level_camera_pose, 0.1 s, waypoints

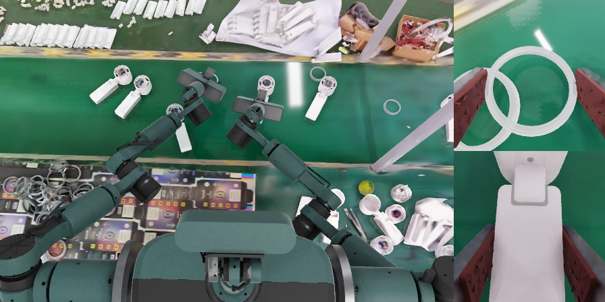R 110 1146 608, 15 82 55, 97 -1 -25, 36. L -65 1181 726, 20 74 64, 88 16 -45, 55. Camera 1197, 0 93 36, 100 0 0
R528787402515582555597499475036 L484795431520574564588516455055

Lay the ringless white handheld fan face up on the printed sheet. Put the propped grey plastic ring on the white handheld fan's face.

R527787402516581556596499474020 L484791431520573565588516455043
